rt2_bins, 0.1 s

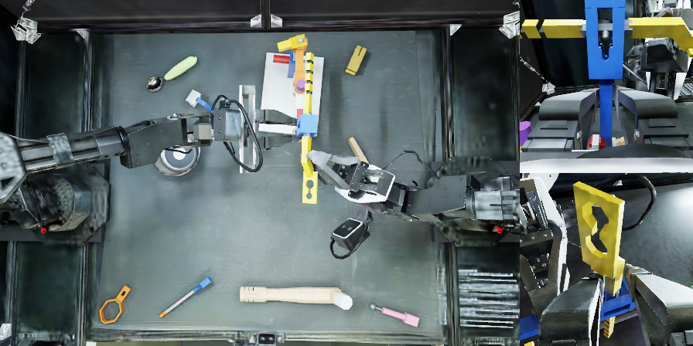R 72 -73 292, 35 87 34, -12 -31 94, 15. L 125 -64 238, -1 -100 1, -100 1 -8, 11. Camera 1 -7 855, 8 2 -100, 0 -100 -2

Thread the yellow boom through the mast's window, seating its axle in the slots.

0 128 128 127 138 128 129 255 128 128 128 128 128 128 255
